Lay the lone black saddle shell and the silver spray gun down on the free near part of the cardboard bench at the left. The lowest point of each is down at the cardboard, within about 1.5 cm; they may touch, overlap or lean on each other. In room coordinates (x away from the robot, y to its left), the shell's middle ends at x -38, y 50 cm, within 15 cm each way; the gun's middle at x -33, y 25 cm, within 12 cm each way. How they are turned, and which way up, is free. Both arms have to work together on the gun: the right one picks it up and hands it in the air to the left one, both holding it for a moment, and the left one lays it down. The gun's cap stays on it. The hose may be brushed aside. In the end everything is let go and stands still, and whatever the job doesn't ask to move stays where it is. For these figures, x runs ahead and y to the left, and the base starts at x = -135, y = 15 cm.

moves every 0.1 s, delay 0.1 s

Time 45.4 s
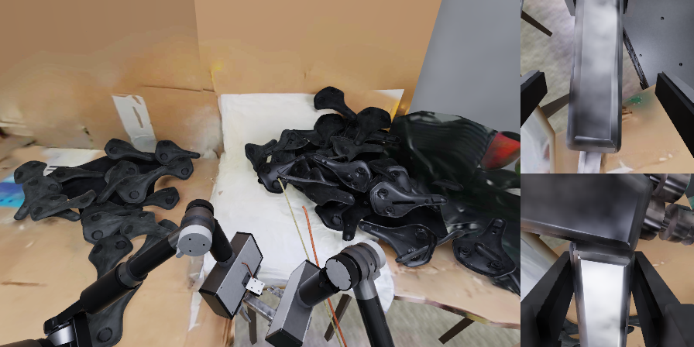C539 R505666313469594514457499410025e564655248 L494661318532594486458500409060e403639299 E500539

hold
L500500500500500500460
L499500500500500500460
L500500500500500500467
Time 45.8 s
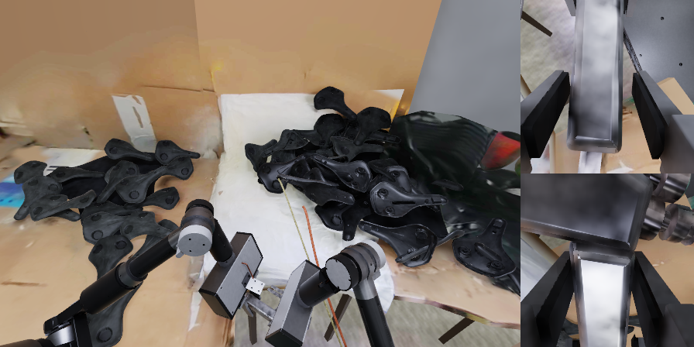C539 R505666313469594514457499410025e564655248 L494661319532594486458501409024e403639299 E500539

L500500500500500500477
L500500500500500500478
L500500500500500500478
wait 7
R500499500499500499531
R500499500499500499531
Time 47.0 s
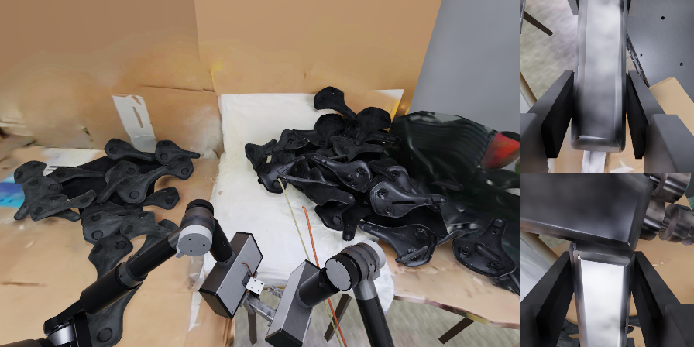C539 R505665313469594514457499410046e564655249 L493661318530594486458500409024e402639299 E500539

R500499501500500500518
hold
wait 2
R504487498
R508474496
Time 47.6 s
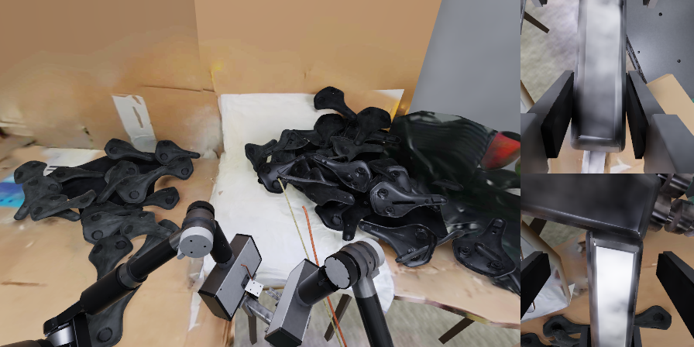C539 R507662313470594513457499410056e563654253 L493662318530594485457499410024e402639299 E500539

R511465502501495501500
R514462508501489501500e506489545
R509478507501493500500e508493532
R503495504
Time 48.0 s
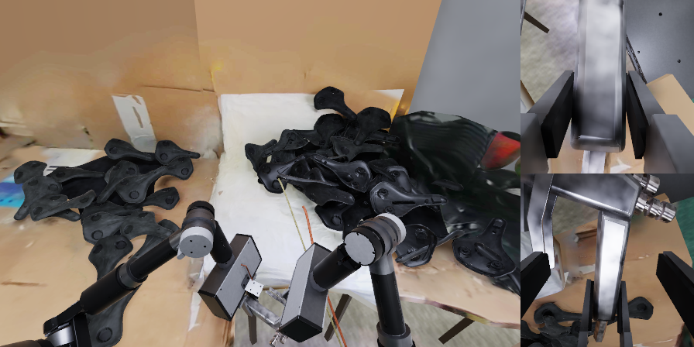C539 R511650315468594511466500406056e563652261 L493662318530594485457499410024e402639299 E500539

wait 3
L499501501e499500500
L494507504499502501490e496500500
L488514509498503502490e492500500
L482520513497504502490e488500499
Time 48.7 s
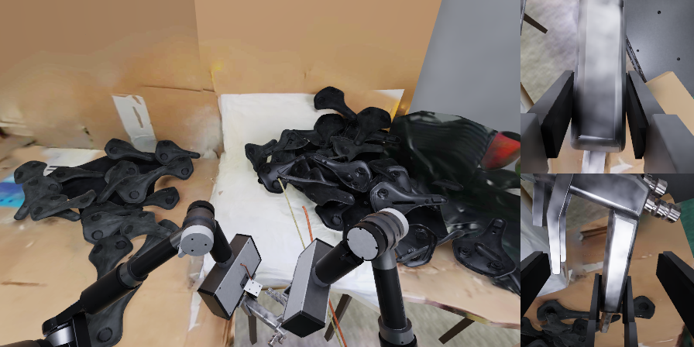C539 R511650314468594511466500406056e564651263 L491665320529594483455498411024e400639299 E500539

L476525516496506502490e484500498
L470530518496506502490e481500498
L465534520495506501490e478500497
L459536520493506500490e477499497
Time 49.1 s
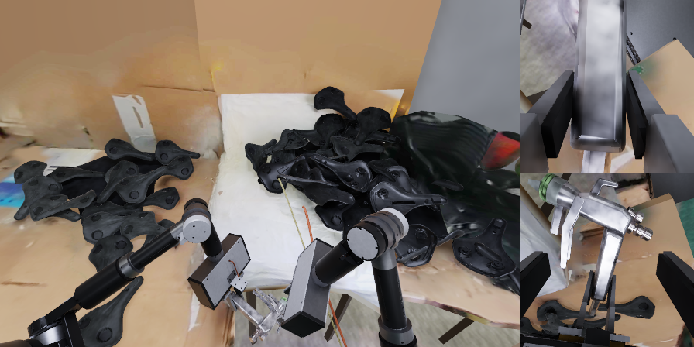C539 R511650314468594511466500406056e564651263 L477679328525593473445490417024e392639298 E500539

L455536520493506499490e476499497
L451535519493506497490e474498496
L448534517493505496490e473497496
L446533516494503495490e473497495
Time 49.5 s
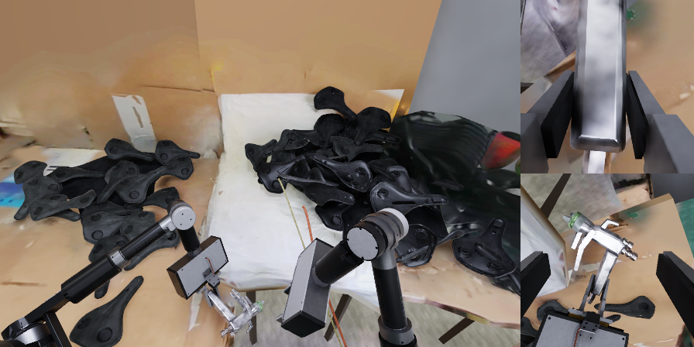C539 R511650314468594511466500406056e564651263 L457694336527588461436485424024e382638297 E500539

L445531514495503494490e474497494
L445528512496502493490e475496495
L447524510497501492490e476495494
L449520508498500492490e478495495
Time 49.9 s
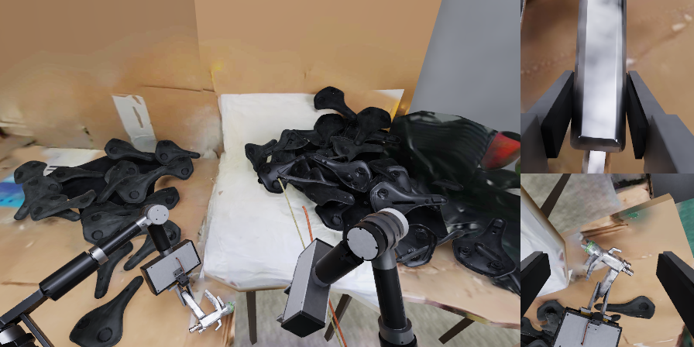C539 R511650314468594511466500406056e564651263 L434706342536582455432490427024e372637295 E500539

L453517506499499492490e480495495
L459514505499499492490e482495496
L464512504500499493490e485495497
L471509502501499495490e488496496
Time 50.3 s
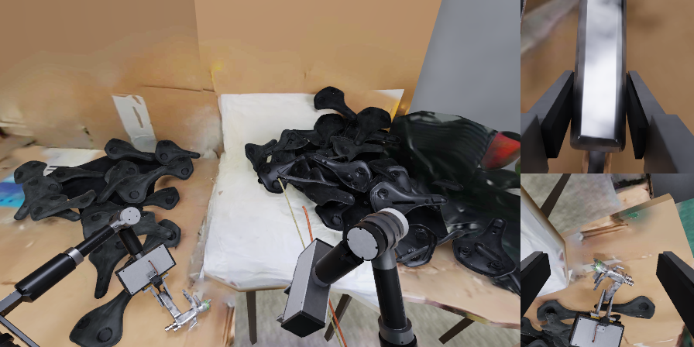C539 R511650314468594511466500406056e564651263 L419712344544578455432497427024e365635293 E500539

L478505501501499497490e491497497
L487503501e495498499
L495501500e499499500
hold
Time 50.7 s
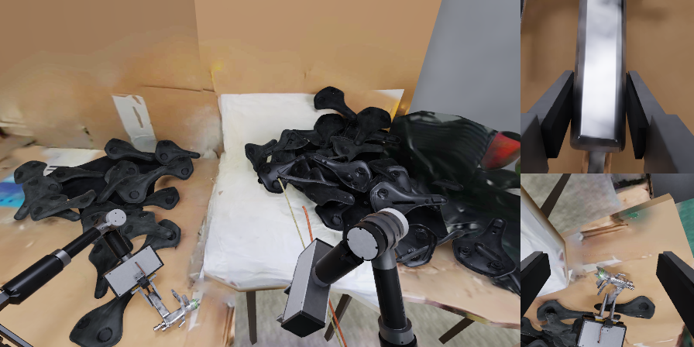C539 R511650314468594511466500406056e564651263 L413713344547577457433499426024e362634292 E500539

hold
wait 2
L501506500
L501512500500500499490
L501512500
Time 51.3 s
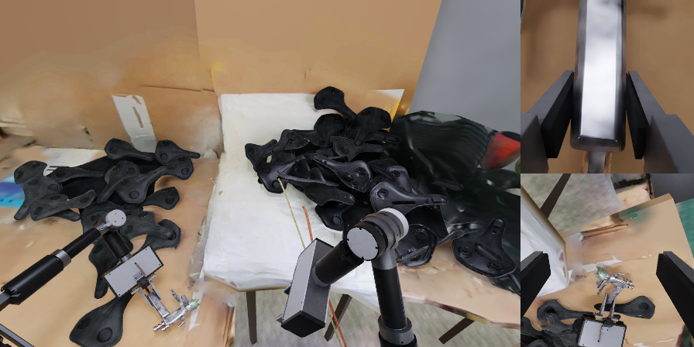C539 R511650314468594511466500406056e564651263 L413717344547577457433500426024e363634293 E500539

L501509500
L501508500
L500504500500500500534
L500500501500500500534
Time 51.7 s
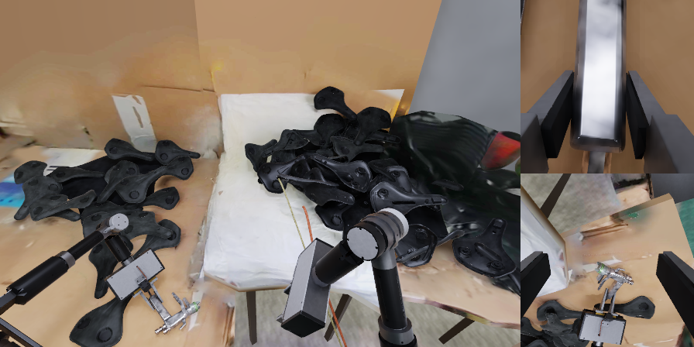C539 R511650314468594511466500406056e564651263 L413719344548576456433500426038e364635293 E500539

L500500500500500500519
hold
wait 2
L497482503
L494466506
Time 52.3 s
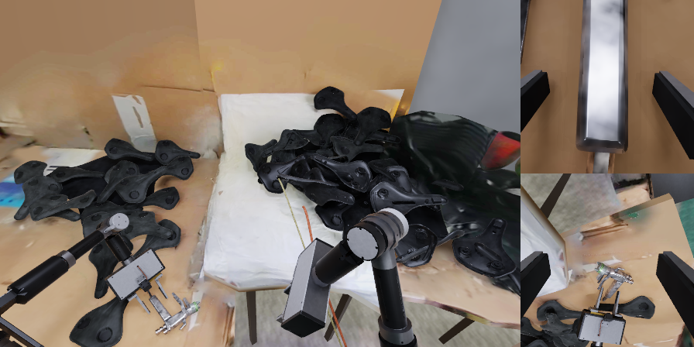C539 R511650314468594511466500406056e564651263 L414716345548576456432500427057e363634294 E500539

L491463511
L490464514
L490465518
L489466519
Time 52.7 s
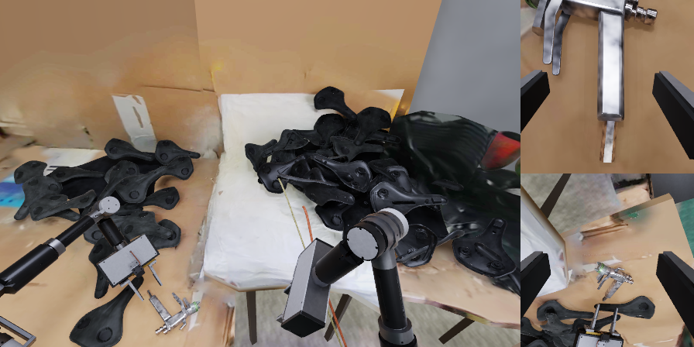C539 R511650314468594511466500406056e564651263 L409698351548576456432501427057e360629297 E500539

L494480512
L498495504
hold
hold
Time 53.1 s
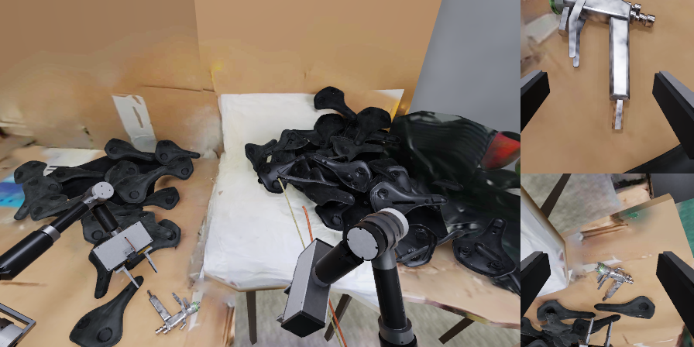C539 R511650314468594511466500406056e564651263 L408694354548576457432501426057e359626299 E500539

hold
hold
hold
hold
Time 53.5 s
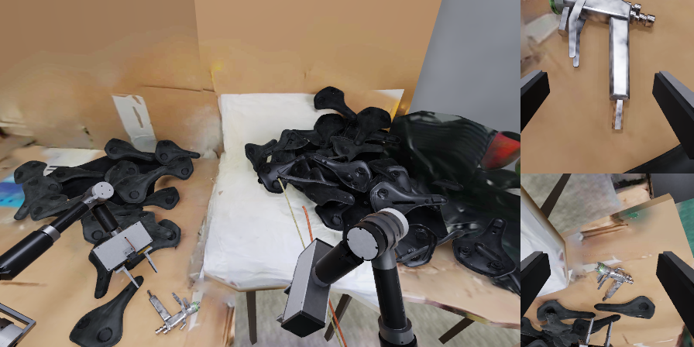C539 R511650314468594511466500406056e564651263 L408694354548576457432501426057e359626299 E500539

hold
hold
hold
hold
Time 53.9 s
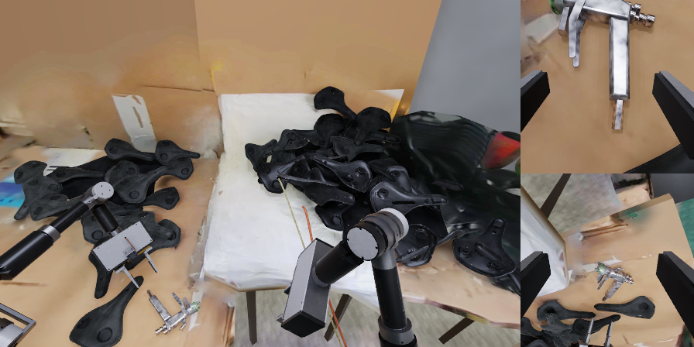C539 R511650314468594511466500406056e564651263 L408694354548576457432501426057e359626299 E500539

hold
hold
hold
hold
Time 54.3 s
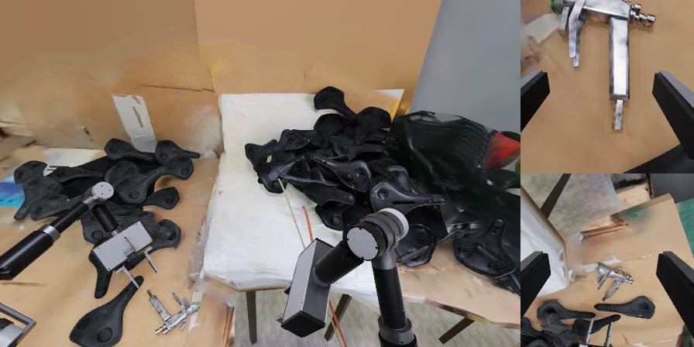C539 R511650314468594511466500406056e564651263 L408694354548576457432501426057e359626299 E500539

done
